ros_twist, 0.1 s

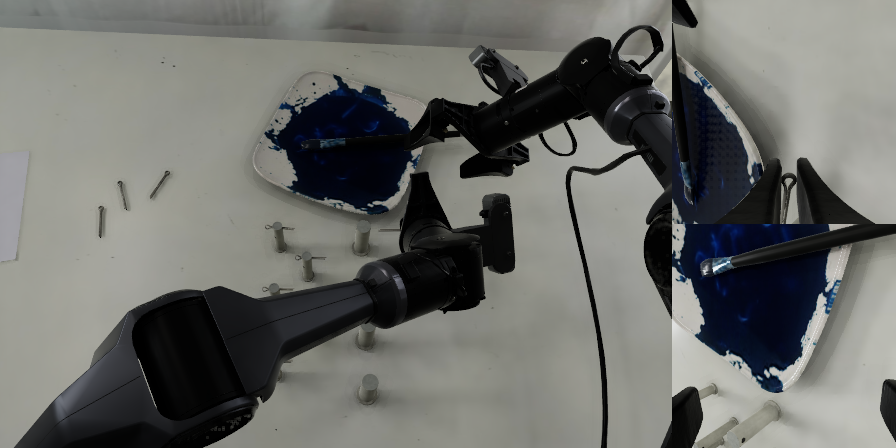R 456 -145 108, 11 59 -80, 1 -81 -59, 99. L 358 -114 71, 62 -1 -79, -78 -15 -61, 7. Camera 4 0 716, 49 -1 -87, 2 -100 2

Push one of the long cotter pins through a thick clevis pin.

right_twist: {linear: {x: 0.000, y: 0.000, z: 0.000}, angular: {x: 0.00, y: 0.00, z: 0.00}}
right_gripper: {position: 0.100}
left_twist: {linear: {x: 0.001, y: -0.003, z: 0.002}, angular: {x: 0.00, y: 0.00, z: 0.00}}
left_gripper: {position: 0.002}
